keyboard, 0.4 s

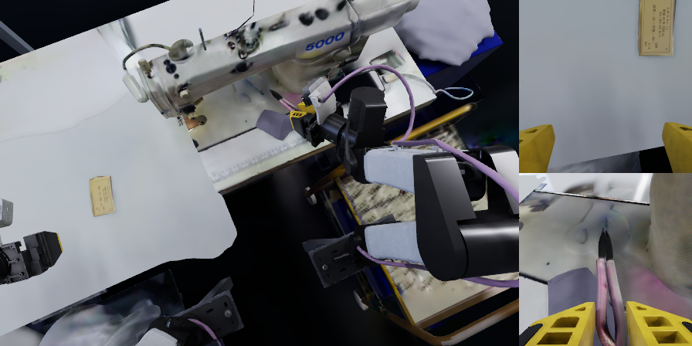R 90 645 291, -64 49 59, 71 9 70, 21. L -413 559 -12, -6 95 30, 97 -2 24, 73. Camera 704, 0 98 22, 100 0 0

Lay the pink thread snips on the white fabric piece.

R> a1 r3 s21 x5
